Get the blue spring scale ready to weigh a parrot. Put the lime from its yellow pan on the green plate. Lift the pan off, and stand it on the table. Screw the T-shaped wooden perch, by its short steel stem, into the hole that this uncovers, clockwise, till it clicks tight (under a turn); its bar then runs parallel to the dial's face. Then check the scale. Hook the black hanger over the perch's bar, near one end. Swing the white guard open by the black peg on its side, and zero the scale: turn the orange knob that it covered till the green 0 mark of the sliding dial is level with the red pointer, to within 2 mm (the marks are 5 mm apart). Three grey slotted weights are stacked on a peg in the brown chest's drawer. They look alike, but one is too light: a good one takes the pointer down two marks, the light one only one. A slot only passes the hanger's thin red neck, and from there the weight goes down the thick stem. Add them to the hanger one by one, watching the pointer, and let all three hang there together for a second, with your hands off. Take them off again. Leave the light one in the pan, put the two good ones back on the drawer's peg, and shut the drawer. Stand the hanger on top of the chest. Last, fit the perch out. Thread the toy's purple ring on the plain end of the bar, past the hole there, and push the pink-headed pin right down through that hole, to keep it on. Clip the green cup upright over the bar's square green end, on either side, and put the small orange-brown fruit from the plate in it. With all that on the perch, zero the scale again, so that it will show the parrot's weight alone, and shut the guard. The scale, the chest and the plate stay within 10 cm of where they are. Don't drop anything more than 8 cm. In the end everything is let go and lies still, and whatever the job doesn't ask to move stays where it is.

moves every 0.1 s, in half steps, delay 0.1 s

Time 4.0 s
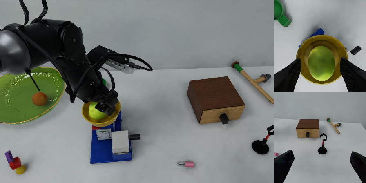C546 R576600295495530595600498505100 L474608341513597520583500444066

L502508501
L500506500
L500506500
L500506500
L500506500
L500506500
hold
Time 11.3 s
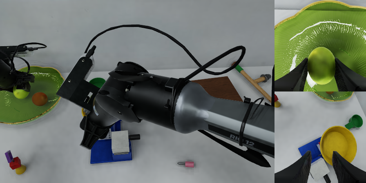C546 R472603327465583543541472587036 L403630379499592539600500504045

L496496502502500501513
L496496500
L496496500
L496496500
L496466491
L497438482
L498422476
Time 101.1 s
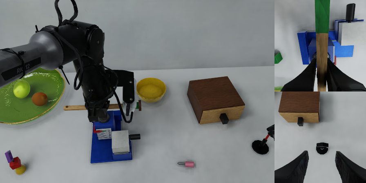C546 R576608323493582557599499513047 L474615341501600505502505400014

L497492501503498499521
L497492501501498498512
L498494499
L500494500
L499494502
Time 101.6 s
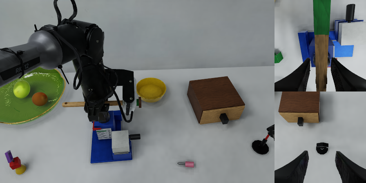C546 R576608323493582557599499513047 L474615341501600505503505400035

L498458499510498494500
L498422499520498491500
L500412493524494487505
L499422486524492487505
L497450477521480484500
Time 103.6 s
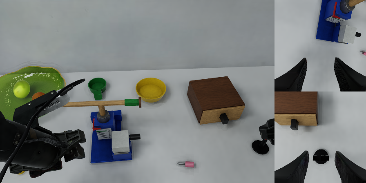C546 R576617330493582557599500512045 L462611307528591531587462532047

R496502500 L478534482484430460500
R496502500 L489514496494462478500
R496502500 L497498505501484491500
R496504500 L497496505502494497500
R496502500 L498496503504496498500
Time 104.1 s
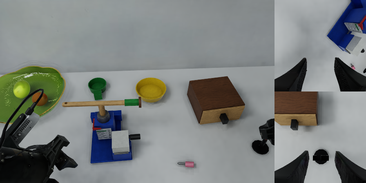C546 R576617330493582557599500512045 L460616303534588533561453564047

R496502500 L498496503
R496502500 L498498503
R496502500 L498498503
L498498503
L498498503
L498498503
L496498502
L496498502
L498498503
hold
L498500503
L496498502
L496498502
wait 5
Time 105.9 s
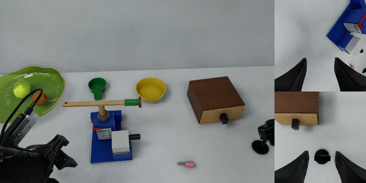C546 R575617330493582557599499513045 L460616303534588534560452564047

hold
hold
hold
hold
R500490500500502500495
R498480499500502500495
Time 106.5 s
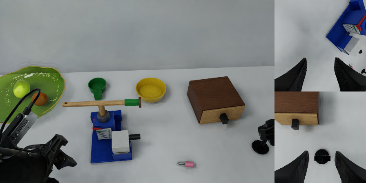C546 R575617330493582557599500513045 L459616303534587535559451564047

R498482499500500500494
R496480502
R497482505
R497484505
R497484505
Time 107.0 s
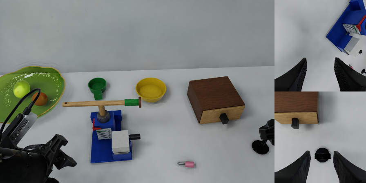C546 R575617329493583555599500511040 L459616303534587535559451564047

R498484503
R500484504
R500484504
R497486505
R497486505
R497484505
R499484506
R500486504
R500486504
R497486505
R497484505
R497486505
R500486504
R500486504
R500486504
R497486505
R497486505
R497486505
R500484504
R500484504
R497486505503498499495
R497486505503498499495
R499484506503498499490
R499484506504498500490
R498486503503498499490
R498486503503498499490
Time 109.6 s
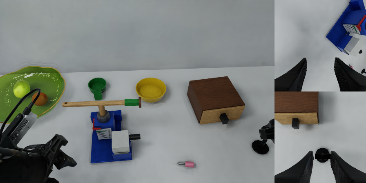C546 R575617329493583555599500512028 L459616303534587535559451564047

R498486503503498499490
R500486504503498499490
R498486503503498499495
R498486503503498499495
R498486503503498499495
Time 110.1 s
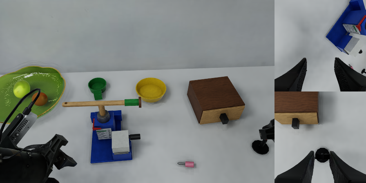C546 R575617329494583555599500511026 L459616303534587535559451564047

R500486504503498499505
R497486505
R499488506
R500488504
R500488504
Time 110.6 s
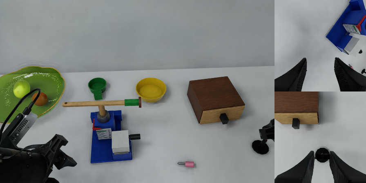C546 R575616329493583555599500512026 L459616303534587535559451564047

R500488504
R500488504
R500488504
R500490504
R500492504
R500492504
R499494502
R499494502
R501494503
R501494503
R501494503
R499494502
R499494502
R499494502
R501494503
R501494503
R501494503
R499494502
R499494502
R499498502
R501500503
R501500503503500499514
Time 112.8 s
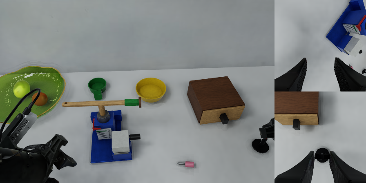C546 R575616329493583555599500512026 L459616303534587535559451564047

R501500503503500499508
hold
hold
hold
hold
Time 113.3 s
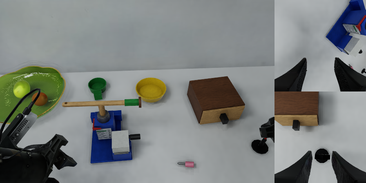C546 R575615330494582556599499512034 L459616303534587535559451564047

R498498499
R499494497
R501496498
R501496498
hold
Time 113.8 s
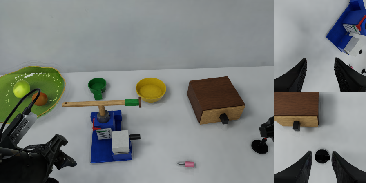C546 R575615330494582557599499512034 L459616303534587535559451564047

hold
hold
hold
hold
hold
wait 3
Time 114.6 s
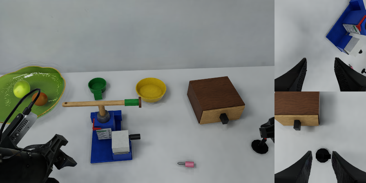C546 R575615329493582556599500512034 L459616303534587535559451564047

R500496504
R499494506
R499496506
hold
hold
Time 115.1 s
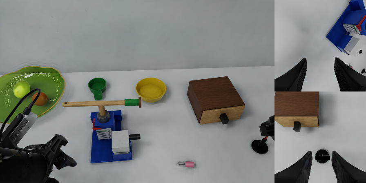C546 R575614330494582557599499512034 L459616303534587535559451564047

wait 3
R500502500500500500495
R500502500500500500495
R500502500500500500490
R500502500500500500490
R500502500500500500490
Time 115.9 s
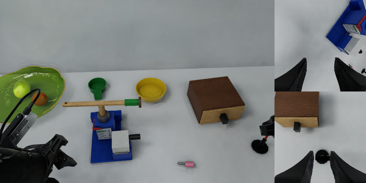C546 R575614330494582557599499512027 L459616303534587535559451564047

R500502500499500502490
R500502500499500502495
R500502500500500500495
R500502500500500500495
R500502500500500500505
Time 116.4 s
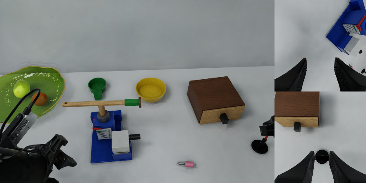C546 R575614330493582557599499513025 L459616303534587535559451564047

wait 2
R496478500
R493454500
R482438503497496501500
R472434504498488499500
R441450509497470498500
R416466516495454497500
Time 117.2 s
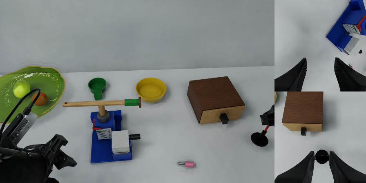C546 R571606331491583555599500516025 L459616303534587535559451564047

R397478520495442497500
R392488522497438498500
R389492523497436501500
R389494523499436502500
R385492525501436503500
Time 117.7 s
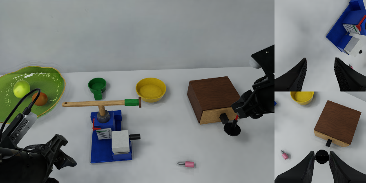C546 R551601336472584547585498553025 L459616303534587535559451564047

R382492526502436504500
R380492526503438502500
R378494525503438502500
R377494527502440501500
R379494528501442503500
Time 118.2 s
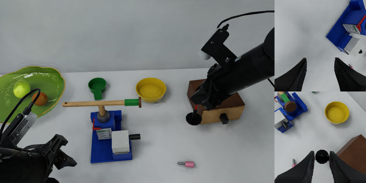C546 R528600343454583532554498584025 L459616303534587535559451564047

R379494528501444503500
R380494526501444503500
R378494521501446505500
R379494516501448505500
R397496502500462504500
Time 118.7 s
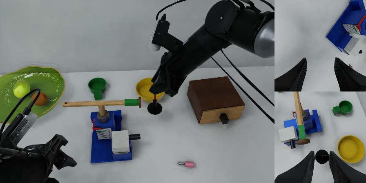C546 R503600350445582514519496598025 L459616303534587535559451564047

R414498488498476503500
R431500480496488502500
R438500479495494501500
R460500485
R482500492
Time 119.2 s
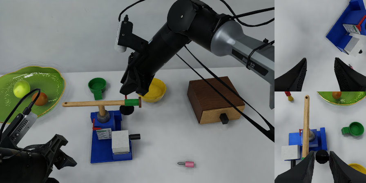C546 R486600349441581505504497600025 L459616303534587535559451564047

R498500496
hold
hold
R503500490
R503500483499502497500
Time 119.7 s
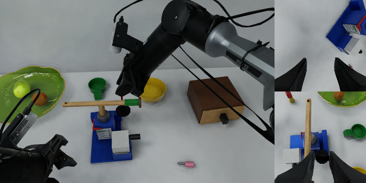C546 R484601348442581504504498600025 L459616303534587535559451564047

R504502477
R503496476
R500492484
R498494487
R498496487
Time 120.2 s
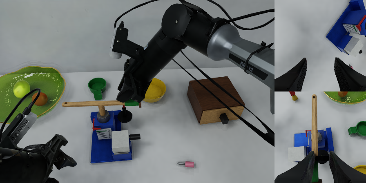C546 R485602344443582503504499600025 L459616303534587535559451564047

R498498487
R497498486
R497500486
R498500485
R497498489
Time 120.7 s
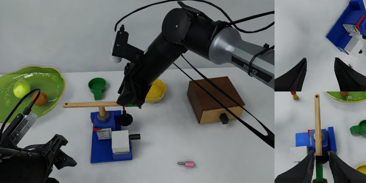C546 R485603342444583504505499600025 L459616303534587535559451564047

R497494493
R495490497
R495490497
R495490497
R497490498
R495490497
R495490497
R497490498
R497490498
R497490498
R497490498
R497490498
R497490498
R497494498
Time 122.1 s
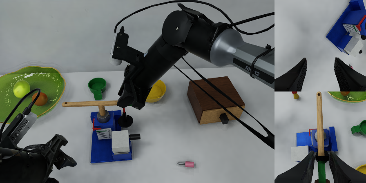C546 R485603341444582504505498600025 L459616303534587535559451564047

R498498496
hold
hold
hold
hold
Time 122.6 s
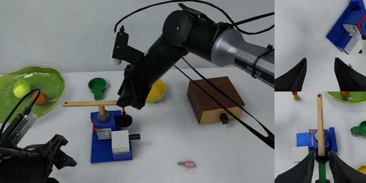C546 R485602341443582504505498600025 L459616303534587535559451564047

R497496498
R495494497497500501500
R497494498
R498494499
R505496499
R514498499
R524500498
R532502501
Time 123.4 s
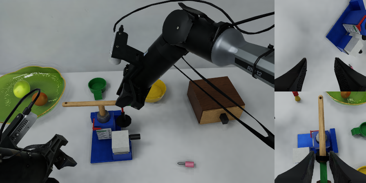C546 R485602340443582504505498600025 L459616303534587535559451564047

R528502503
R527502505
R523504504
R525506505
R520506505
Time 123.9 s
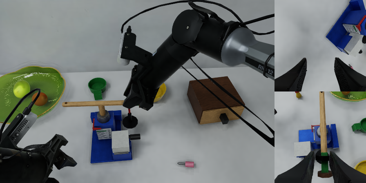C546 R489602340443582503504499600025 L459616303534587535559451564047

R516508505
R510512506
R508514507
R508512507
R508508507
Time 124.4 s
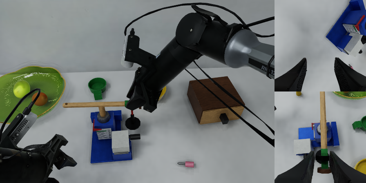C546 R491604340442582503504499600025 L459616303534587535559451564047

R509506505
R509506505
R509506505
R509504505
R509504505
R507504504
R505504503
R505504503
R503504502
R503504502
R503504502
R503504502
R503504502
R502504501
hold
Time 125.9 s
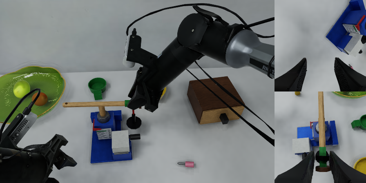C546 R492604341442582504505498600025 L459616303534587535559451564047

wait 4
R501502498498500499517
R500502500498500499517
R500500500498500499512
hold
hold
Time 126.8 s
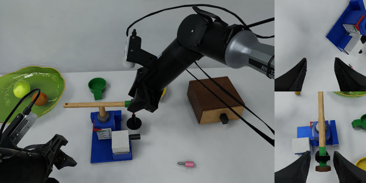C546 R492605341443582504505499600040 L459616303534587535559451564047

hold
hold
R524472498505502499500
R547448491509504496500
R557458474526510483500
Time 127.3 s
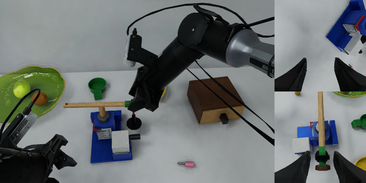C546 R493603341443582504505498600040 L459616303534587535559451564047

R554478455543514474500
R536514447555516463500
R520532447562516458500
R496548451560512450496
R479556457558506446500
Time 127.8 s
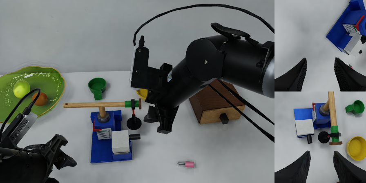C546 R502603331464587533510469595040 L459616303534587535559451564047

R465566465549502445500
R457580470542500446500
R475562483524502463500
R488528493514502480500
R495500501507500497500
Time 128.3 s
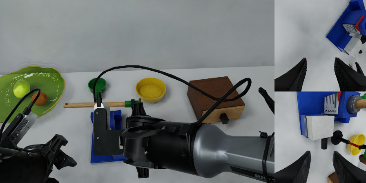C546 R496618323495583556495444583038 L459616303534587535559451564047

R495492501
R494494499
R496494500
R496496500
R496496500
R496494500
R496494500
R496496500
R496496500
R496496500
R497496498
R497496498
R497496498
R497496498
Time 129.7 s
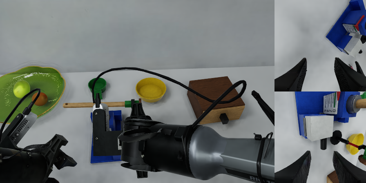C546 R496617324496582557495443582038 L459616303534587535559451564047

R497496498
R497496498
R497496498
R497496498
R497496498
R497498498
R497498498
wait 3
R498510508
R497522517
R496530523500500500495
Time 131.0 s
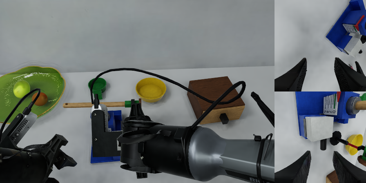C546 R495617324495581558494442581038 L459616303534587535559451564047

R498534527500502500495
R501530526
R500520519
R499516518
R499516518
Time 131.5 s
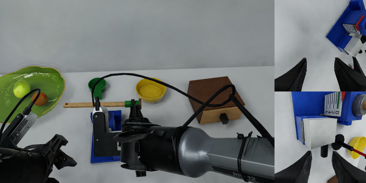C546 R495622327496581558494442581035 L459616303534587535559451564047

R500518519
R500518519
R500518519
R500514516
R500510512
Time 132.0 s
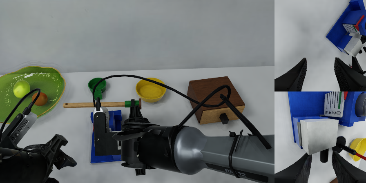C546 R495625329495581558494442581035 L459616303534587535559451564047

R499506509
R500504507
R500504507
R500504507
R500506507
R500506507
R500504507
R500504507
R500504507
R500506507
R500506507
R501504505
R501504505
R501502505
R501502505
R501502505
R501504505
R501504505
R502502504
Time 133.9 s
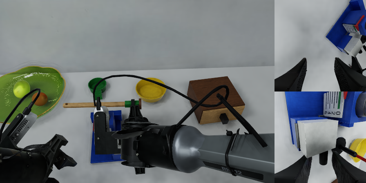C546 R494626330495581558494442581035 L459616303534587535559451564047

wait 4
R501502503500500500495
R500502500500500500495
R500502500500500500491
R500502500500500500491
R500502500500500500491
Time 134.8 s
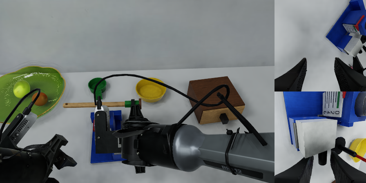C546 R495626330495581558495442581028 L459616303534587535559451564047

R500502500500500500491
R500502500500500500491
R500502500500500500491
R501502498500500500492
R503502499501500498493
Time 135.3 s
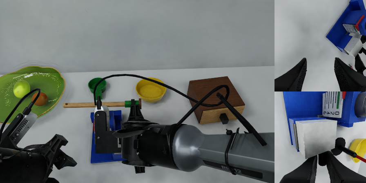C546 R494626330495581558495442581015 L459616303534587535559451564047

R503500499500500500494
R501500498500500500495
R501500498500500500495
R503488488500500500505
R504474477
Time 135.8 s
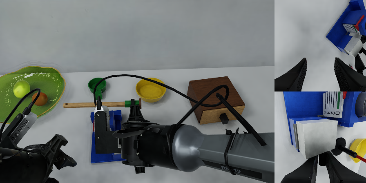C546 R494626330495581558495442581014 L459616303534587535559451564047

R505468461
R506468447
R506480439
R508494435
R509512438
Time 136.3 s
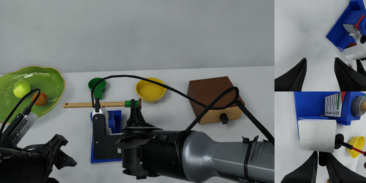C546 R495621324494580559494440580014 L459616303534587535559451564047

R508526440
R507542449
R506554455
R505546468
R503532483
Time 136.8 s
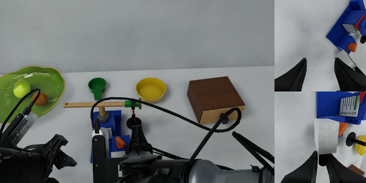C546 R496625315494580559494440580014 L459616303534587535559451564047

R503516495497502498519
R503506499498502499519
R503502499498500499512
hold
hold
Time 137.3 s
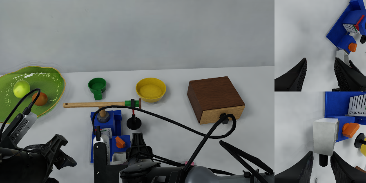C546 R496628313495581558494441581030 L459616303534587535559451564047

hold
R515464479498504503500
R528426461496508507500
R563418484489524522505
R597430516483536532505
R620450545478548538506
R622458556476552541505
